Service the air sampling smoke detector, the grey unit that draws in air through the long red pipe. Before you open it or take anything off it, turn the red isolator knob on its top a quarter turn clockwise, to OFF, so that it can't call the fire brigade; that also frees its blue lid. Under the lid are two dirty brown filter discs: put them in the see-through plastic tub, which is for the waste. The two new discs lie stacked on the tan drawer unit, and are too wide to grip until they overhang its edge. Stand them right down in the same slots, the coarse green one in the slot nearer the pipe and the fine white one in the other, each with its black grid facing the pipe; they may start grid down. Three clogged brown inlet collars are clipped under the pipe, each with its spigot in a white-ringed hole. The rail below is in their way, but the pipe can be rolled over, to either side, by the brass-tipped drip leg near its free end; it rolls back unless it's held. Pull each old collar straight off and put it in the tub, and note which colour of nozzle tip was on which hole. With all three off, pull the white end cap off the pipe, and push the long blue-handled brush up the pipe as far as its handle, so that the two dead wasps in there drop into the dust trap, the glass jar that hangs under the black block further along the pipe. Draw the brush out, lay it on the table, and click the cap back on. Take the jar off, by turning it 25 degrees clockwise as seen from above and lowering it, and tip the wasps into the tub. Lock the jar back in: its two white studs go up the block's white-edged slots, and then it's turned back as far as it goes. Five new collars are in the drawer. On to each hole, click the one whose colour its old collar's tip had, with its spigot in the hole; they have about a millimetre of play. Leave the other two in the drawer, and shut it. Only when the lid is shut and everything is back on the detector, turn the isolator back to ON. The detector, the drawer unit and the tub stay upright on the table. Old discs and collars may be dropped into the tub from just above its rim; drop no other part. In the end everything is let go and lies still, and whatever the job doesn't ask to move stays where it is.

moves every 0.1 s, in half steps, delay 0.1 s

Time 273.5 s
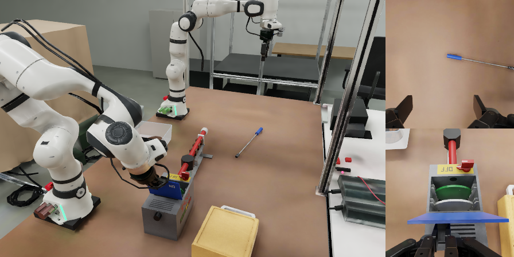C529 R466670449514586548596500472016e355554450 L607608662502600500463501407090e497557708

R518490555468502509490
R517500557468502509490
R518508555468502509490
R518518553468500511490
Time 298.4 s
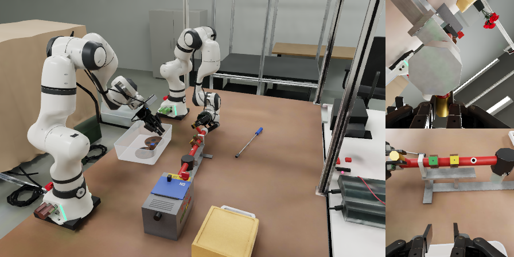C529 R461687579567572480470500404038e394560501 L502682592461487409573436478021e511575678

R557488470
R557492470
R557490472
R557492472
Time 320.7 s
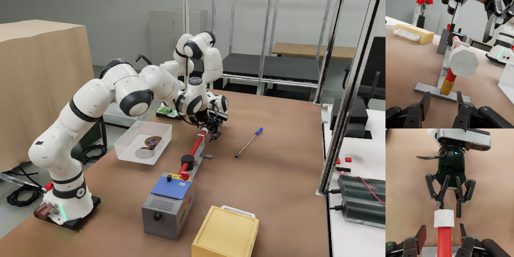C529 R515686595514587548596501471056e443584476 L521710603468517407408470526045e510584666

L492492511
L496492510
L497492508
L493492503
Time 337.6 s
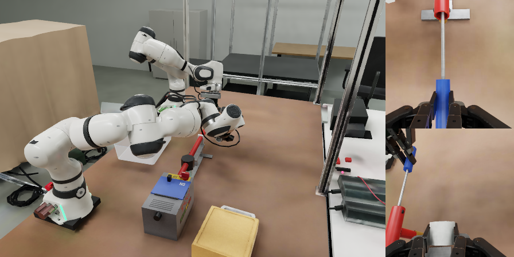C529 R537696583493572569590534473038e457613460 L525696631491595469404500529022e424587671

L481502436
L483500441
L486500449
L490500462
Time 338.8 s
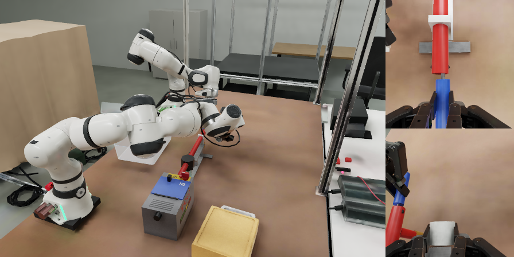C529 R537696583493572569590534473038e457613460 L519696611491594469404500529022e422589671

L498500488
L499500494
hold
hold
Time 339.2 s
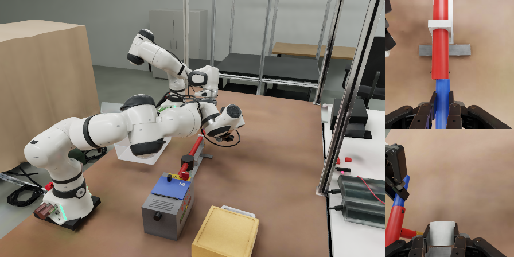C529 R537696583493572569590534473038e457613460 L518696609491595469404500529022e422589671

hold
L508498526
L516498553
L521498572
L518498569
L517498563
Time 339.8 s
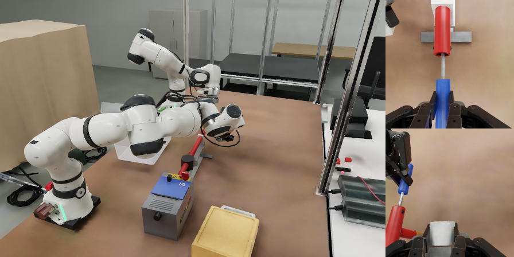C529 R537696583493572569590534473038e457613460 L523697621492595468404501528022e422588671

L516498567
L516496567
L516496567
L518498568
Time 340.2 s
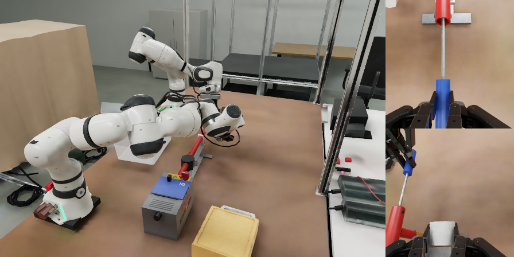C529 R537696583493572569590534473038e457613460 L526696633492595469404501528022e424586671

L518498566
L518498566
L516498565
L516498567e521498485
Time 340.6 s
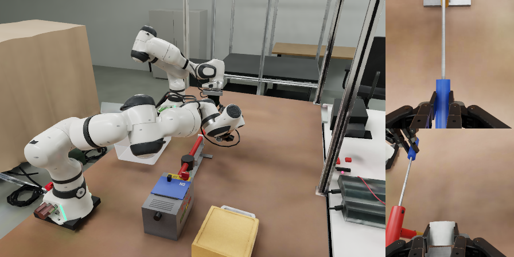C529 R537696583493572569590534473038e457613460 L531696649492595469404501528022e428585669

L516498565e523498481
L518498568
L518498568
L516498565
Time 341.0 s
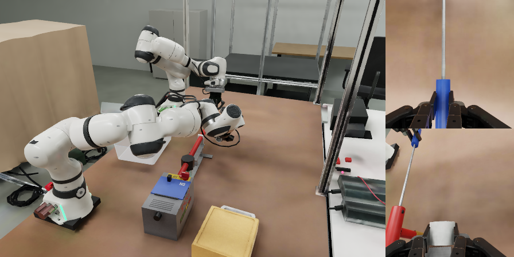C529 R537696583493572569590534473038e457613460 L535696661492595469404501528022e433584666

L516498565
L518498566
L518498566e550494479
L516500565e554494480
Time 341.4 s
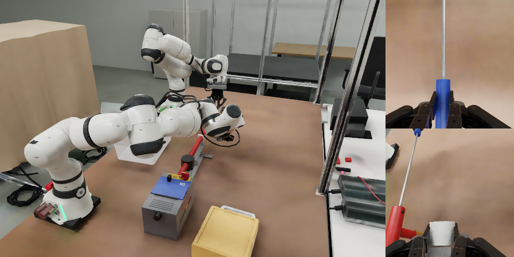C529 R537696583493572569590534473038e457613460 L539696677492595469404501528022e444581662

L516500565
L521500562
L527500559
L543504521500504500490
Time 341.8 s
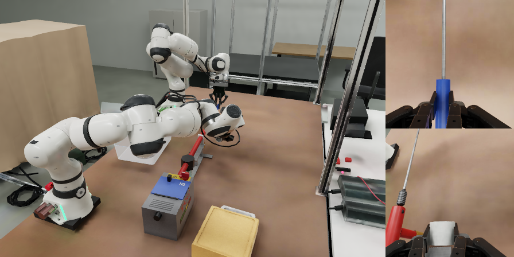C529 R537696583493572569590534473038e457613460 L544696690492595468404501528022e456579660

L553512484500508500490
L557516460502508500490
L556516464502506502490
L556514466500506502490
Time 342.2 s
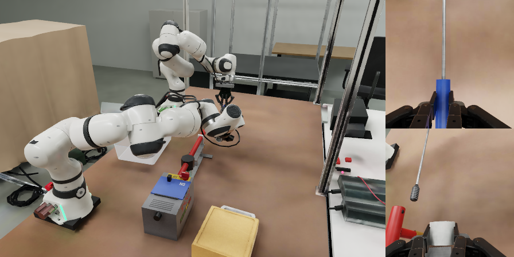C529 R537696583493572569590534473038e457613460 L554699685490595469406501533022e467576661

L558514464500506500490
L554514466500506500490e555494511
L554516464500506500490e555498509
L558512464500508502490
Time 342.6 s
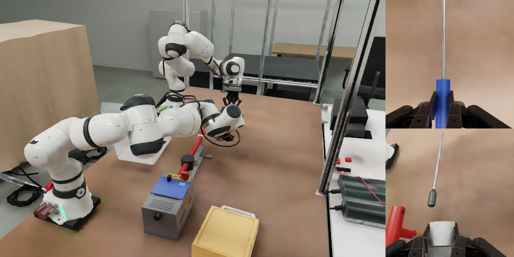C529 R537696583493572569590534473038e457613460 L566701678489595470407501537022e478576661

L557514468502508502490
L556514466502506502490
L554514466502506500490
L556512464500506500490
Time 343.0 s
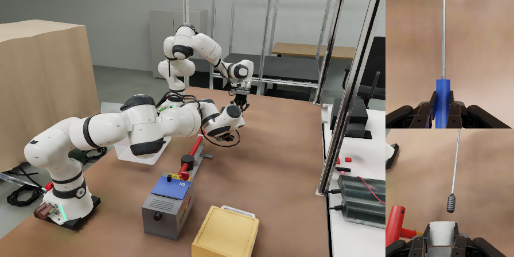C529 R537696583493572569590534473038e457613460 L579705669487595471410501543022e489580660

L558512464500506500490e549522497
L556514464500508502490e551524498
L556512466500508502490
L558512466502506502490
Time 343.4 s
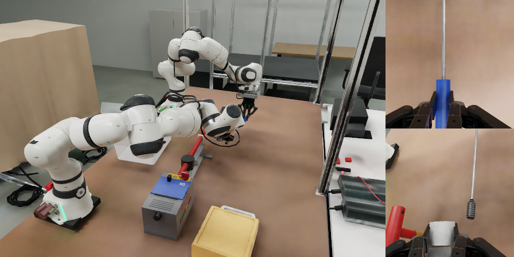C529 R537696583493572569590534473038e457613460 L591707661486595472412501547022e498585658

L556512466502506500490
L556512462500506500490
L556514464500506500490
L551522471500506502490
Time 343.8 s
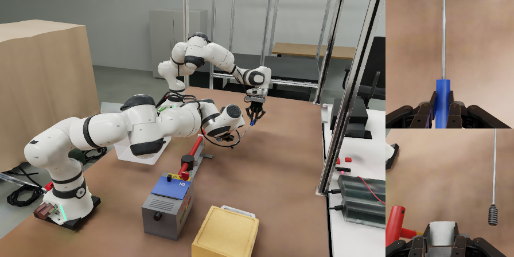C529 R537696583493572569590534473038e457613460 L602711654485595473414501552022e507593657

L544530474500506502490
L527536484
L516538490
L503540496
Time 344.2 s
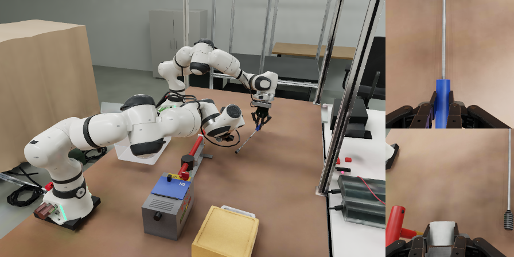C529 R537696583493572569590534473038e457613460 L608719650483595473416500554022e514601656

L504540499
L504524501
L504506501
L504498501500500498521
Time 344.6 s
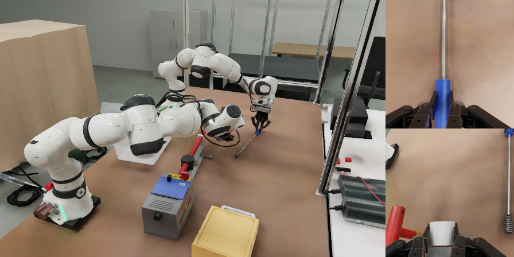C529 R537696583493572569590534473038e457613460 L608724650483595473416500554022e515604656

L502498500500500498521
L502468502500500498521
L500438502500500500513
L495418503
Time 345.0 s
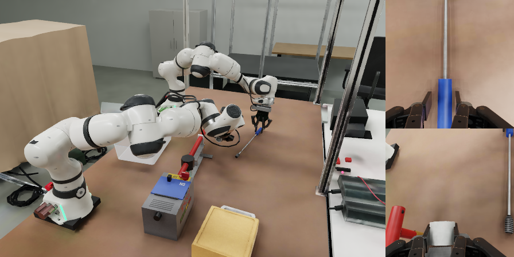C529 R537696583493572569590534473038e457613460 L609719650484595473415501553043e514602656

L495424503
L495462503
L496490501e497488506
L497506504
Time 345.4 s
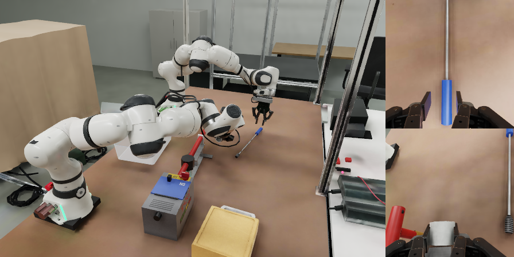C529 R537696583493572569590534473038e457613460 L609709650483595473416500554043e512596658

hold
L500496502
hold
hold
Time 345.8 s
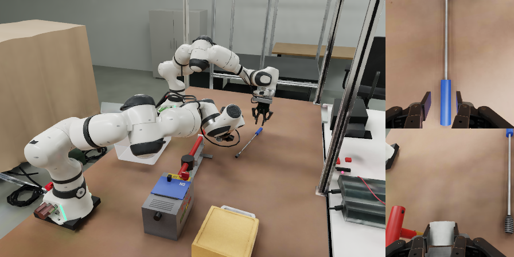C529 R537696583493572569590534473038e457613461 L609709650483595473416500553043e512596658

hold
hold
R496500528497500493490
R489500557492498487490
R482500576489500482490
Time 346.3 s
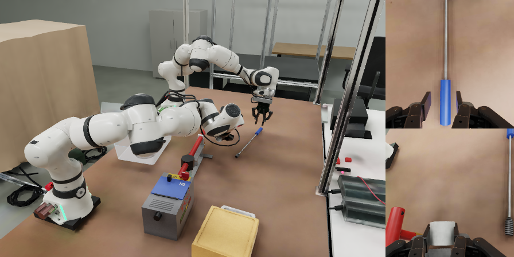C529 R536696588496574567592530473038e457612464 L609709650483595473416500553043e512596658

R487502569489500482490
R489504555489500482490
R485504556486500484490
R467502554484500483490
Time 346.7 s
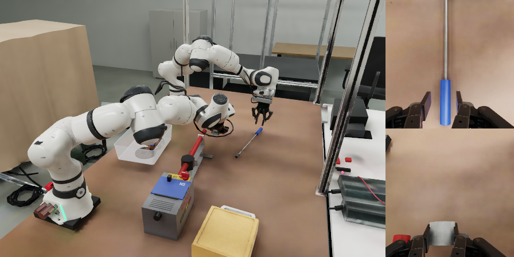C529 R532696602505579561595515472038e455608476 L609709650483595473415500553043e512596658

R457502544482500485490
R471504516489502492490
R475506504491502495490
R472508500491500495490
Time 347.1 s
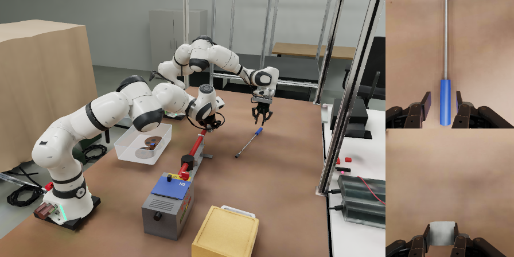C529 R526696608511584553596505471038e451601485 L609709650483595473415500553043e512596658

R460504508489500494490
R474500508495500495490
R494504497
R499508494498500500490
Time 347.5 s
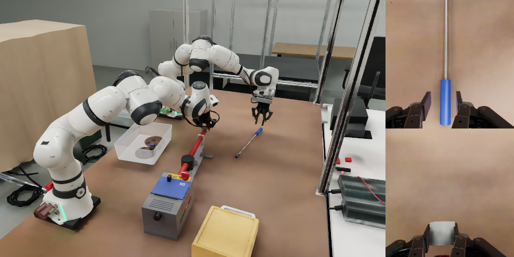C529 R520697609514586549596501471038e448598487 L609709650483595473415500553043e512596658

R493504491
R492500487
R493500481
R494502487
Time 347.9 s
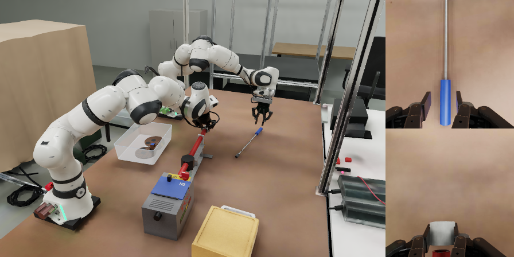C529 R520697608514587548596500471038e448597487 L609709650483595473415500553043e512596658

R493500493
R493500491
R493500483
R493502483
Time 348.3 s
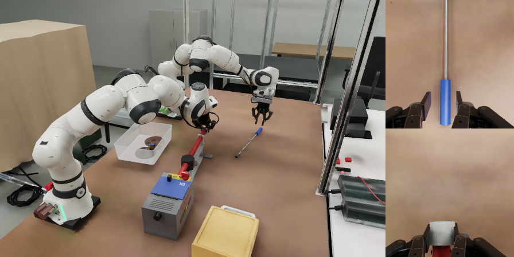C529 R519697606514587548596501472038e448595485 L609709650483595473415500553043e512596658

R496502485
R499502496
hold
hold
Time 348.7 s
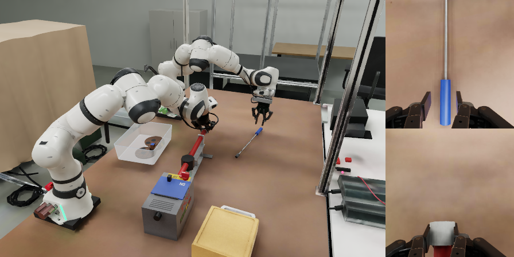C529 R518697604514587548596500472038e448594483 L609709650483595473415500553043e512596658

hold
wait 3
R499500492
R496500487
R496500485
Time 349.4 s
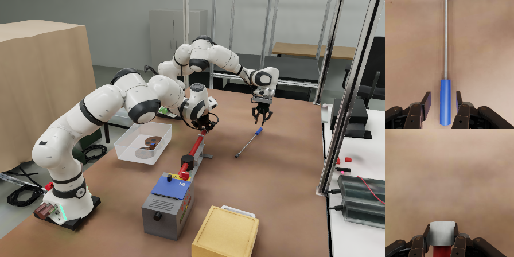C529 R518697604514586548596501471038e448594483 L609709650483595473415500553043e512596658

R495500483
R496500485
R496500487
R499500494
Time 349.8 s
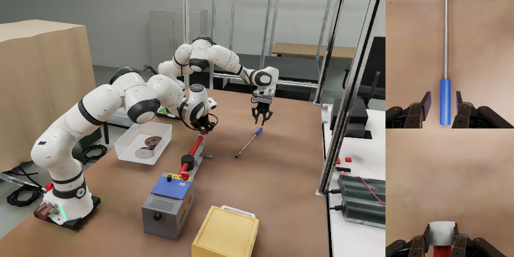C529 R517697601514587548596501471038e448593481 L609709650483595473415500553043e512596658

R499502494
R499502494
R499502494
R499502494
R499502494
R499502494
R499502494
R499502494
R499502494
R499502494
R499502494
R499502494
R499502494500500500518
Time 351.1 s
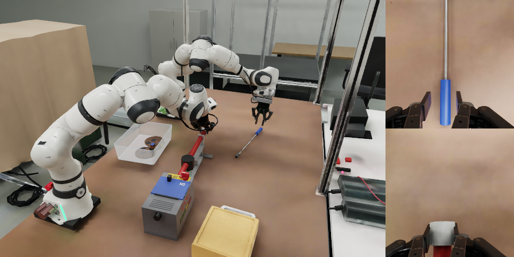C529 R517697601514586549596501471038e448592481 L609709650483595473415500553043e512596658

R499500494500500500518
R493470477498500500518
R487434468500500500511
R470428461
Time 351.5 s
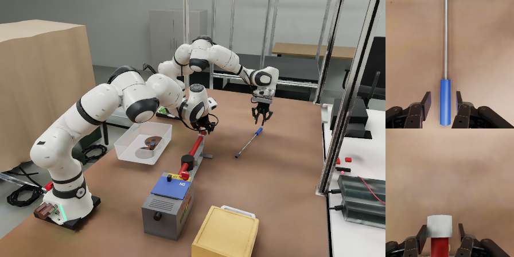C529 R517693598515587548596500471055e446590478 L609709650483595473415500553043e512596658

R460452459
R453476462504500501500
R451478462506500499500
R448476458
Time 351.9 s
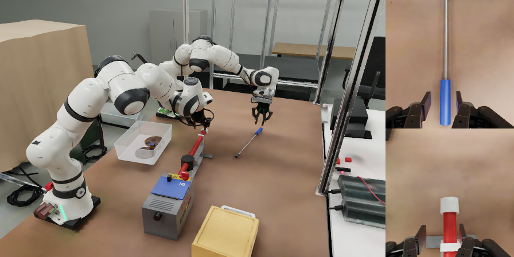C529 R509684587515586548596500471056e439577468 L609709650483595473415500553043e512596658

R448476458504502499500
R450480460503504496500
R450482460501508496500
R447486462495512493500
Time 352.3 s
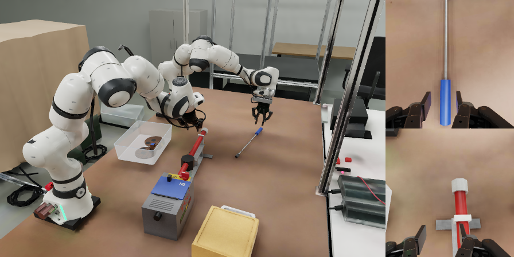C529 R500681578517586548595498469056e430569463 L609709650483595473415500553043e512596658

R448486460491516493500
R445490461485522490500
R447494462482526487500
R455498467480528485500
